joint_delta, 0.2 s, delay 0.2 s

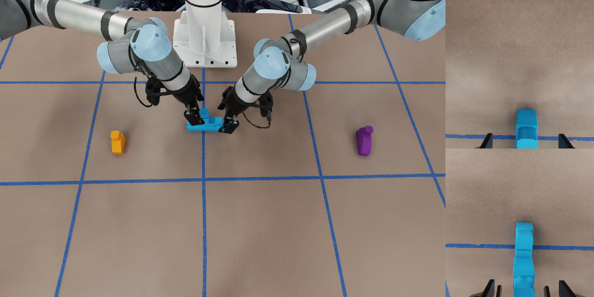R joints 29 -52 94 -70 115 167, 398 -10 99, 0 34 -94, -100 1 1, 87. L joints -29 -124 -88 -125 -117 -170, 401 53 48, -1 -39 -92, 100 -1 0, 87. Camera 824 9 781, -39 6 -92, 4 100 5

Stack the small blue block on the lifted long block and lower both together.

R517490553455514491501 L482521442542484508501
